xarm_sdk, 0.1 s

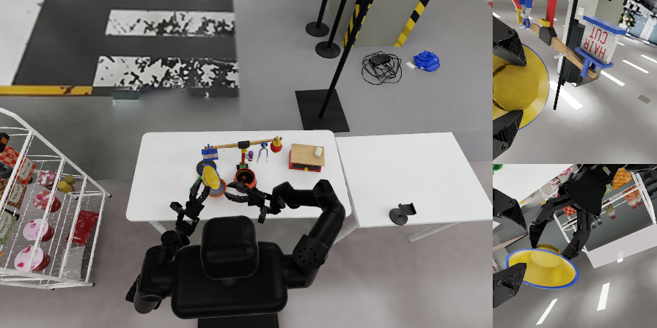R 412 20 232, 28 94 19, 40 -29 87, 42. L 449 126 267, 76 -42 50, -29 47 83, 54. Camera -103 -36 1395, 49 -3 -87, -5 -100 1
right.set_servo_cartesian([411.9, 19.9, 232.0, 78.0, -27.3, 169.2])
right.set_gripper_position(425)
left.set_servo_cartesian([449.0, 126.4, 266.8, 59.0, 13.5, 53.1])
left.set_gripper_position(544)

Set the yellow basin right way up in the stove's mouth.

right.set_servo_cartesian([417.1, 34.8, 237.9, 78.4, -27.3, 169.0])
right.set_gripper_position(298)
left.set_servo_cartesian([449.0, 126.4, 266.8, 59.0, 13.4, 53.1])
left.set_gripper_position(129)
